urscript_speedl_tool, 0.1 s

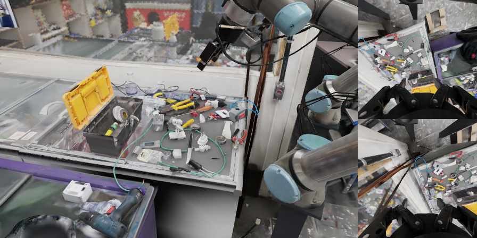R 412 290 1292, -42 87 27, -56 -1 -83, 88. L 90 292 799, -41 87 26, -53 1 -85, 87. Camera 708, 0 53 85, 100 0 0

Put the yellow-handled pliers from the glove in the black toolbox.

speedl(in_tool([0.000, 0.000, 0.000, 0.00, 0.00, 0.00]), a=5) # right
rq_move(0) # right
speedl(in_tool([-0.102, -0.073, 0.080, 0.03, 0.19, -0.35]), a=5) # left
rq_move(1) # left
